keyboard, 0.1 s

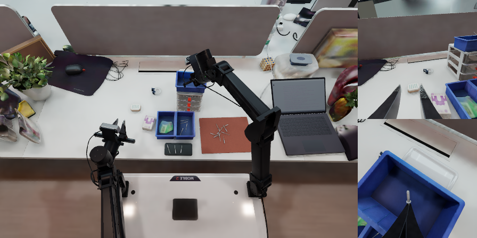R 76 719 622, -30 79 53, 87 0 50, 1. L -249 744 401, 17 -2 98, 98 4 -17, 22. Camera 937, 0 87 49, 100 0 0

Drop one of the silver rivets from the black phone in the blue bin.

R> f1 x1 L> x1
